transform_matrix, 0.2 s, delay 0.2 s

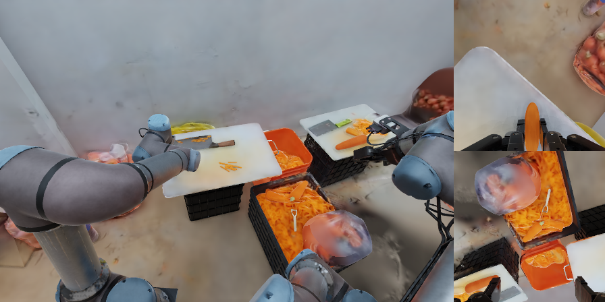R 374 -362 786, 47 3 -88, 1 100 4, 88. L 539 336 460, 7 3 -100, 52 85 6, 20. Camera -112 73 1326, 67 1 -74, 5 -100 3
right matrix: -0.884 0.010 0.467 0.374 0.028 0.999 0.031 -0.362 -0.466 0.040 -0.884 0.786; gripper: 0.088
left matrix: -0.852 0.519 0.067 0.539 0.521 0.853 0.029 0.336 -0.043 0.060 -0.997 0.460; gripper: 0.020

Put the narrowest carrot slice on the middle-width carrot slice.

left matrix: -0.864 0.499 0.068 0.538 0.501 0.865 0.028 0.335 -0.044 0.058 -0.997 0.473; gripper: 0.000
